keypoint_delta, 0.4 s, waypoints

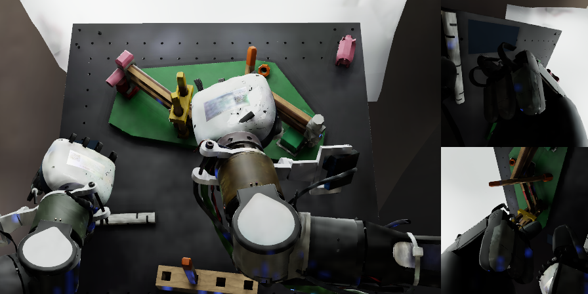R -7 682 270, -46 88 6, 9 12 -99, 18, tips 41 92 65, 42 49 70, 23 74 2, 36 73 -13, 47 71 -29. L -232 796 227, 0 100 -8, -3 8 100, 27, tips 35 -98 76, 32 -43 79, 25 -73 17, 41 -70 5, 56 -67 -8. Camera 854, -3 93 37, 100 3 0

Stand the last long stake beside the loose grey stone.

R460482445517512490554519489t500500500i500500500l500500500 L500500500500499496499500505i500501500
